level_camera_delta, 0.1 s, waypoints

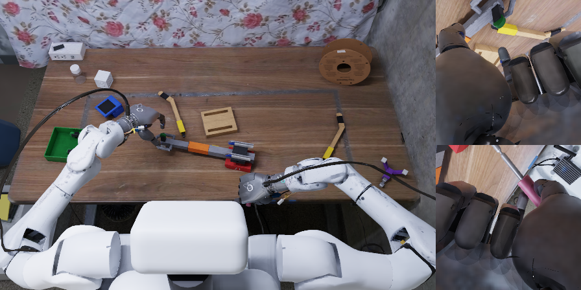R 104 1172 456, 4 97 25, 97 3 -25, 12, tips -49 -153 231, -48 -174 232, -23 -145 131, -4 -146 130, 13 -153 123. L -205 1091 661, 11 99 -2, 9 1 100, 55, tips -66 141 220, -66 206 219, -29 158 121, -10 158 117, 5 162 110. Camera 1252, 0 87 50, 100 0 0

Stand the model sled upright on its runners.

R470500510500503500488l500500500 L530510500500502497502t500501500i500499500r500500500
